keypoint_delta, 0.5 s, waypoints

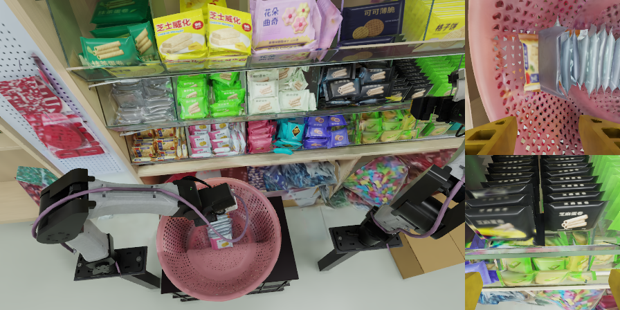R 551 543 519, -7 55 83, 100 1 8, 94. L -98 790 318, 5 91 41, 23 39 -89, 46. Camera 846, -2 84 54, 100 2 0

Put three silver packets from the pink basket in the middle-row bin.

L519541511493498508497500499
